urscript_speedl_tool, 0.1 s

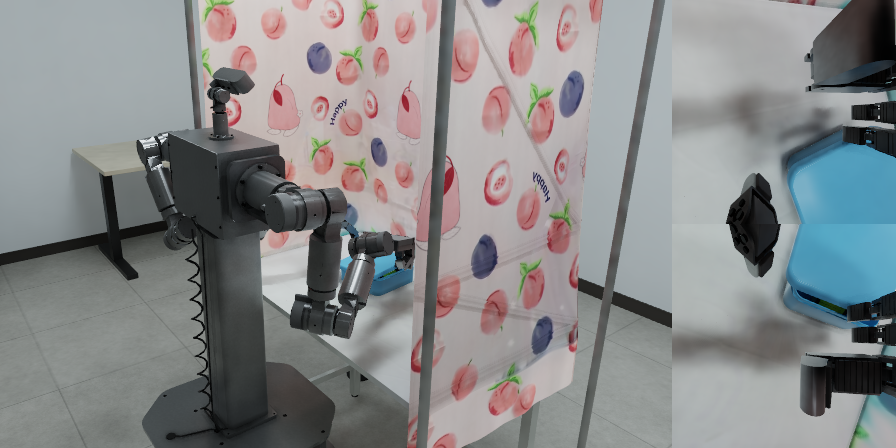R 161 776 1705, -16 98 8, -89 -12 -44, 118, tips -61 -30 152, -96 -160 147, -77 -187 143, -6 -90 63. L -7 791 1893, -3 97 -23, 62 19 76, 120, tips -62 50 146, -87 179 129, -70 214 122, -11 105 32. Camera 874, 0 34 94, 100 0 0

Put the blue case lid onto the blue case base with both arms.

speedl(in_tool([0.033, -0.017, -0.020, 0.00, 0.00, 0.00]), a=5) # right
rq_move(0) # right
set_thumb([0.000, 0.000, 0.000]) # right
set_index([-0.012, -0.018, -0.001]) # right
set_middle([0.000, 0.000, 0.000]) # right
set_ring([0.000, 0.000, 0.000]) # right
speedl(in_tool([0.034, 0.005, -0.015, 0.00, 0.00, 0.00]), a=5) # left
rq_move(10) # left
set_thumb([0.000, 0.000, 0.000]) # left
set_index([-0.014, 0.023, -0.005]) # left
set_middle([0.000, 0.000, 0.000]) # left
set_ring([0.000, 0.000, 0.000]) # left
